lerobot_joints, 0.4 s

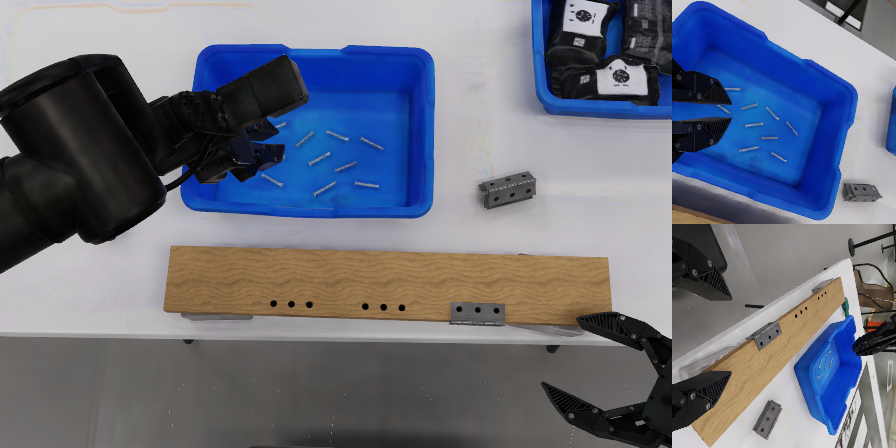R joints 27 -87 37 -117 -36 -20 3, 240 -204 87, 42 71 -57, 86 -51 0, 79. L joints -50 48 -62 -116 29 68 -20, 483 139 114, 37 -27 -89, -88 -40 -24, 15. Camera 152 5 854, 29 6 -95, 4 -100 -5
{"right_j1.pos": 26.5, "right_j2.pos": -87.1, "right_j3.pos": 37.2, "right_j4.pos": -116.7, "right_j5.pos": -35.8, "right_j6.pos": -20.1, "right_j7.pos": 3.2, "right_grip.pos": 76, "left_j1.pos": -50.1, "left_j2.pos": 47.8, "left_j3.pos": -62.1, "left_j4.pos": -115.7, "left_j5.pos": 28.7, "left_j6.pos": 68.3, "left_j7.pos": -20.1, "left_grip.pos": 14}

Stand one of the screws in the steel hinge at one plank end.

{"right_j1.pos": 26.5, "right_j2.pos": -87.1, "right_j3.pos": 37.2, "right_j4.pos": -116.7, "right_j5.pos": -35.8, "right_j6.pos": -20.1, "right_j7.pos": 3.2, "right_grip.pos": 76, "left_j1.pos": -66.5, "left_j2.pos": 41.6, "left_j3.pos": -82.6, "left_j4.pos": -101.9, "left_j5.pos": 16.7, "left_j6.pos": 59.7, "left_j7.pos": -40.7, "left_grip.pos": 13}
